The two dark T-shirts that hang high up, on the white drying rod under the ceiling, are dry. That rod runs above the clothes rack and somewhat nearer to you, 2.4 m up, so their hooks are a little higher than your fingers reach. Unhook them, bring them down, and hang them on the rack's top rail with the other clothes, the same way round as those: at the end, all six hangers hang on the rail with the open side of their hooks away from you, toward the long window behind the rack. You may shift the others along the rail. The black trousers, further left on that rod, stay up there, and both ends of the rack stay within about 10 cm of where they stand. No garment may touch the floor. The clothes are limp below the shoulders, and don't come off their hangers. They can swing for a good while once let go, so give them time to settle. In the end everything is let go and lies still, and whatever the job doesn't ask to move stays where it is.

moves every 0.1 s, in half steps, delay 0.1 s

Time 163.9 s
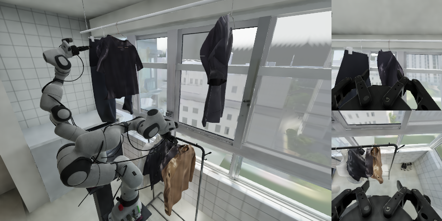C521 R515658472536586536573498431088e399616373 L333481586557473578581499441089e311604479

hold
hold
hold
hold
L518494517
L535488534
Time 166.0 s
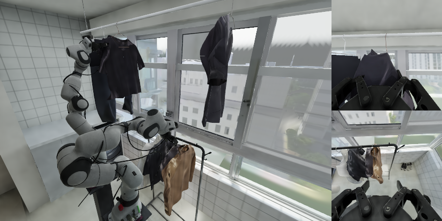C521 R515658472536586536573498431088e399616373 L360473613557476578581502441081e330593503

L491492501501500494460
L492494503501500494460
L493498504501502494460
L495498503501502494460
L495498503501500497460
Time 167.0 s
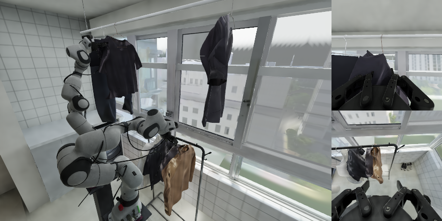C521 R515658472536586536573498431088e399616373 L359472614557475578581501441051e331593504

L501496497
L501496497
L501498497
hold
hold
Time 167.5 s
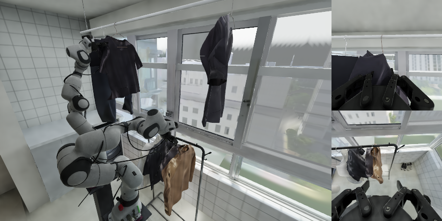C521 R515658472536586536573498431088e399616373 L359472614557475578581501441051e331593504

hold
hold
hold
hold
hold
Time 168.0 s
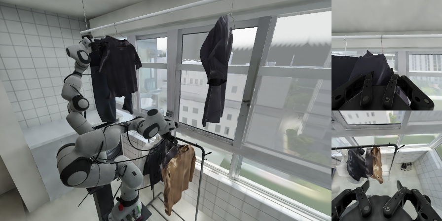C521 R515658472536586536573498431088e399616373 L359472614557474578581501441051e331593504

hold
hold
L501480497506500494490
L499462498510500491490
L500446500515500487490
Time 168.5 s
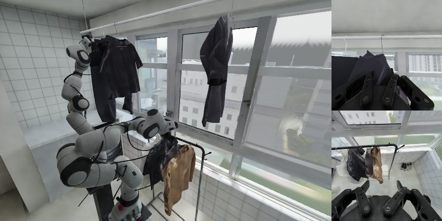C521 R515658472536586536573498431088e399616373 L359470613557471577581500441050e331593505

L498436501518498488490
L498450501513498491490
L501464497508496497490
L500478493
L496484491
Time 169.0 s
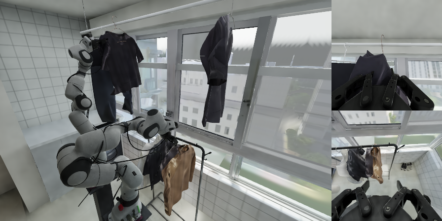C521 R515658472536586536573498431088e399616373 L359464614556463574580500440050e334592510

L496488493
L497492495
L501496497
L503500498
hold
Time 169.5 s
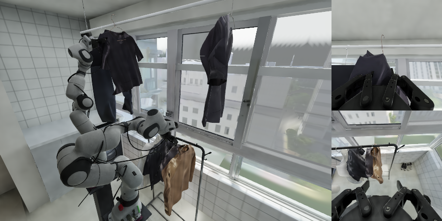C521 R515658472536586536573498431088e399616373 L359462613554462575581501442050e336592510

hold
hold
hold
hold
hold
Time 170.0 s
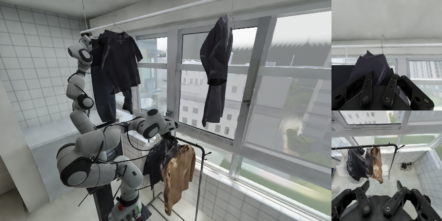C521 R515658472536586536573498431088e399616373 L359462613554463575581502442050e336592510

hold
hold
hold
hold
hold
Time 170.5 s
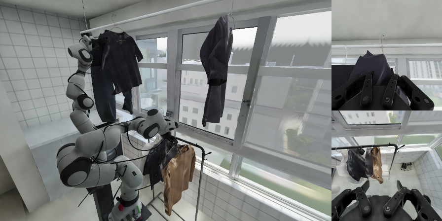C521 R515658472536586536573498431088e399616373 L359462613554463575581501442050e336592510

hold
hold
hold
hold
hold
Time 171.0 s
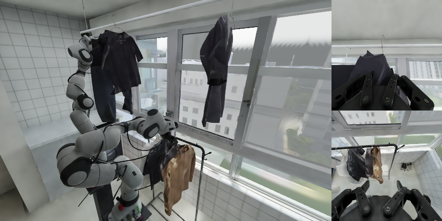C521 R515658472536586536573498431088e399616373 L359462613554463575581501442050e336592510

hold
hold
hold
hold
hold
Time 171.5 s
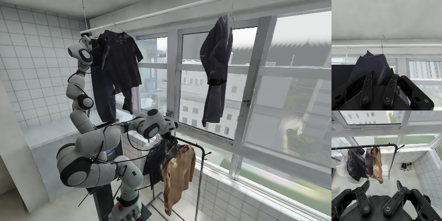C521 R515658472536586536573498431088e399616373 L359462614554463575581501442050e336592510

hold
hold
hold
hold
hold
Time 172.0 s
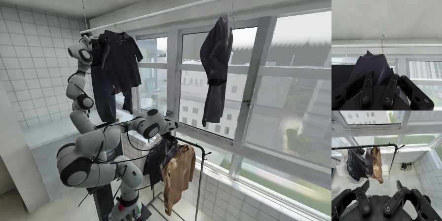C521 R515658472536586536573498431088e399616373 L359462613555463575581501441050e336592510

hold
hold
hold
hold
hold
hold
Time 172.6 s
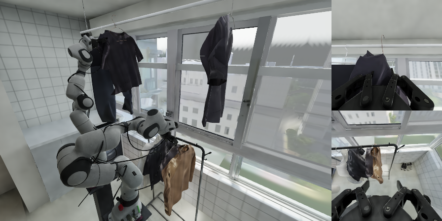C521 R515658472536586536573498431088e399616373 L359462613555463575581501441050e336592510

hold
hold
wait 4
R488476496500508500462 L484502477
R476450490500516500462 L470504452500502500490
R464428486502524499465 L479524440500506500490
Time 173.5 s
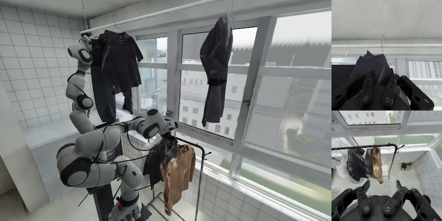C521 R515657472536586536572498431080e398616373 L359462612555463575581501441050e334592509

R457414479502528499476 L496546440498512501490
R452410475502530499486 L521566449497516502490
R452412475500532500500 L540580456498520504490
R450414476501532502500 L548586460498520504490
R452416479501532502500 L551590461498522504490
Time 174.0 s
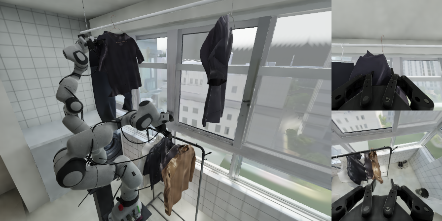C521 R507640469544585529558497419050e392621375 L361469599563464569574502433050e322596496

R452418479501532502500 L548592460498522504490
R453418481501532502500 L545594460498522504490
R452418482502532503500 L542594462499522503490
R452416482502532503500 L540594463498522501490
R452418482502532503500 L540592463497522502490
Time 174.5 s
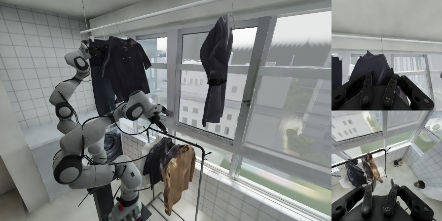C521 R500627466550584522544497410050e387623379 L371480591572466560565504424050e311602489

R452418482502530503500 L540590463497524502490
R452422486502530503500 L540588463497524499490
R453424488501530504500 L541586465497526499490
R456426491501530504500 L543586464496528498490
R458430495501530504500 L544584465496528498490
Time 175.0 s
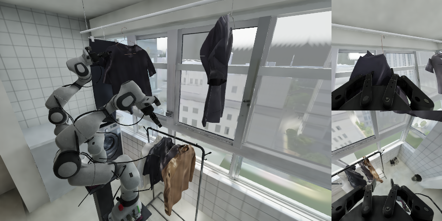C521 R492612463554583514527499404050e383623386 L380494581581469550554506416050e302611486

R460434498499530506500 L544582465496528498490
R461436500499530506500 L541580465496528498490
R464440500499528506500 L541580465496528498490
R464440500499528506500 L541578465496528498490
R464442500499530506500 L540578466493528497490
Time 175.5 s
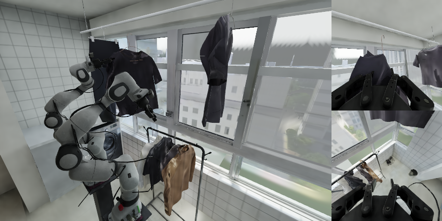C521 R485600461556583505510499400050e382620394 L389507572589472537540507409050e294619487

R462442501498530504500 L541578468493528497490
R459442504498532504500 L541576468493528497490
R457442505497534502500 L543576466493528497490
R456446506497536502500 L541576465493530497490
R458450506497536502500 L541574465493530497490
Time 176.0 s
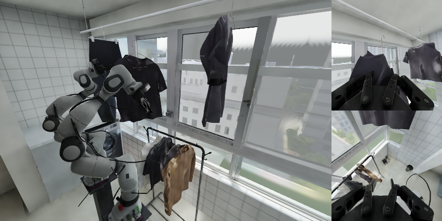C521 R477591461556583495492499400050e382616404 L399520563594475523525508404050e288628491

R460458508497536502500 L540574466493530497490
R463464510495536503500 L540574466492528498490
R463470513494536502500 L539574469492528498490
R464474515494534502500 L540574470492528498490
R464478515494534502500 L540574470492530498490
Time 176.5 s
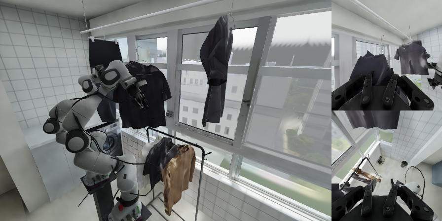C521 R470586464553583483472498404050e383613415 L408533553597477507509508401050e284635497

R466478514494534502500 L541574472492530498490
R466478514494534502500 L540574473490530500490
R464478515496534501500 L540572473490530500490
R464478515496534501500 L539572471490530500490
R464478515496532501500 L540572470490530500490
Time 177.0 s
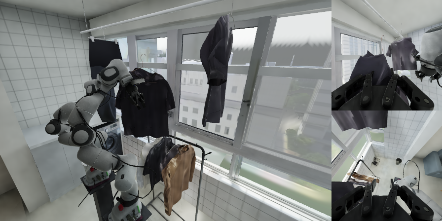C521 R462584468549582470453496412050e386612426 L418547543598480490492508401050e282642505

R475482510496524501500 L540572470490530500490e496532541
R486484505497516502500 L540572470490528500490e500530539
R494488499497510502500 L540572470488528501490
R497490495498506504500 L539570469488528501490
R497492495 L539568469488528501490
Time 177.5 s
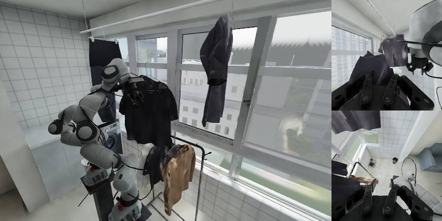C521 R459582470546582465446495416050e388611432 L426559535596483477478507403050e282646512

R497492495 L539566469488530501490e508524548
R498494497 L538566470488530501490e509520545
L538566470488528501490
L538566470488528501490
L538566467488528501490
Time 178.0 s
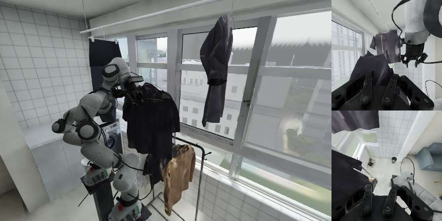C521 R459581469544582464444494417050e390609432 L436572526592485463464505407050e284649519

L538564467488530501490e515510548
L538562467487530499490e519506545
L539562469487528502490
L541562472488526503490
L544562473488526503490
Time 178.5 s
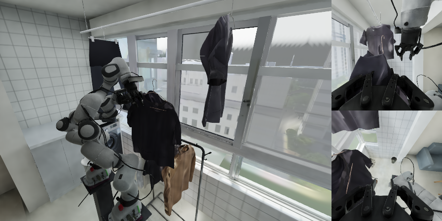C521 R459581469544582464444494417050e390609432 L444585517585486449450504414050e287650528

L546562471488526503490
L550562471486526505490e534476547
L551562473486524505490e536468543
L550558478489516505490
L548552485491508504490
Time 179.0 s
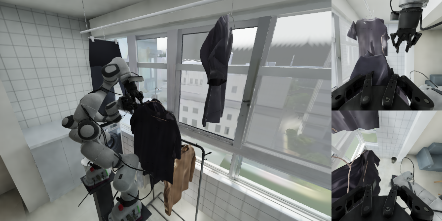C521 R459581469544582464444494417050e390609432 L452599506576487437436503423050e292649537

L540542492491504504490
L531526506488500503490e516476509
L527522511488500503490e512476504
L527520515488498503490
L527522515489496505490
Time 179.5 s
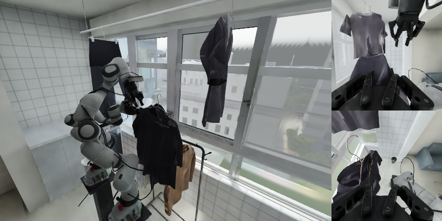C521 R459581469544582464444494417050e390609432 L456605501574488434434503425050e295646541

L526520516488498503490
L523516513488498503490
L522514514488498503490e511478502
L522514514488498503490e509474499
L523514516488498503490
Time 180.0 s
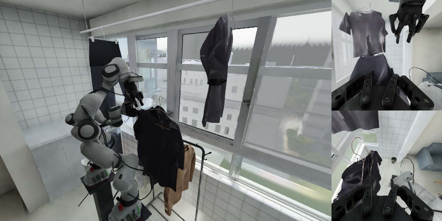C521 R459581469544582464444494418050e390609432 L458608499575488435435503424050e297645542

L521510520491498504490
L517506522491498504490
L514500524489498502490
L512498525488498503490
L512496525488498503490
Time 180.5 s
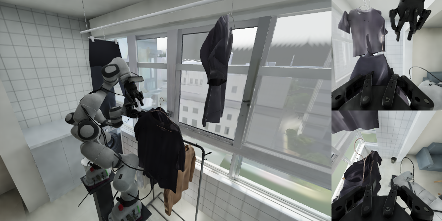C521 R459582469544582463444494418050e390609432 L460610499575488435435503424050e297643541

L511496524489498502490
L508496519494498502490
L505496511
L502498503
hold
